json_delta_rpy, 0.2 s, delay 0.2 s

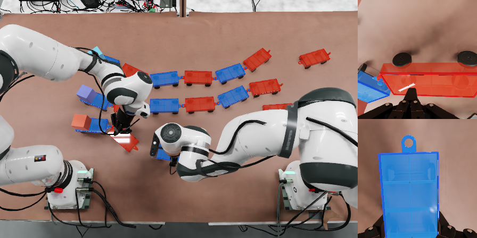R 100 46 24, 1 0 -100, 99 -15 1, 72. L 195 328 60, -41 49 -77, -71 -70 -7, 0. Camera -93 17 1041, 34 1 -94, 0 -100 -1

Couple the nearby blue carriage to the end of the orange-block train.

{"right": {"position": {"x": -0.6, "y": 2.9, "z": 28.7}, "grip": 0.36}, "left": {"grip": 0.01}}
